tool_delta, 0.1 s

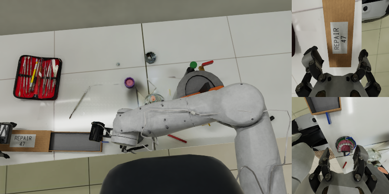R -82 923 92, -12 99 2, 15 0 99, 79. L -531 935 70, 47 88 0, -2 0 -100, 113. Camera 993, 0 97 26, 100 0 0

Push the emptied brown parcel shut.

R525486492500514497501 L500500500500500500501
